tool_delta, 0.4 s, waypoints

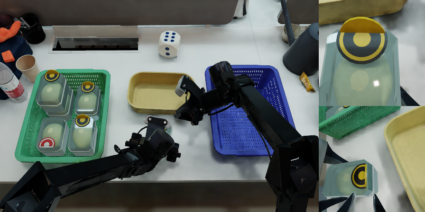R 58 741 412, -78 63 0, 26 33 91, 25. L -10 819 347, 16 76 63, 97 0 -25, 78. Camera 872, 0 86 51, 100 0 0

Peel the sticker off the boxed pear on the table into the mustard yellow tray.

R503498540500500500499 L497500500502497500485
